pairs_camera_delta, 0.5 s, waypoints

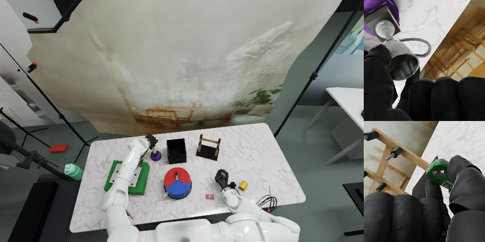R 309 372 1263, 50 -38 78, 85 41 -34, 28, tips 3 -117 200, 2 -158 198, -9 -122 125, 3 -126 100, 12 -120 79. L -223 186 1298, 3 62 78, 18 -77 61, 36, tips -25 116 220, -21 161 201, -22 124 120, -8 125 110, 5 126 101. Camera 1296, -3 -62 -78

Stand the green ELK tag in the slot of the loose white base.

R: position x=+0 y=+1 z=+0 rotation rx=-0.1 ry=+0.1 rz=-0.2 grip=+16 thumb thumb_x=-5 thumb_y=+4 thumb_z=+2 index index_x=-4 index_y=-6 index_z=+3 | L: position x=+3 y=+11 z=+10 rotation rx=-0.5 ry=+0.6 rz=+0.4 grip=-36 thumb thumb_x=+0 thumb_y=+0 thumb_z=+0 index index_x=+0 index_y=+0 index_z=+0
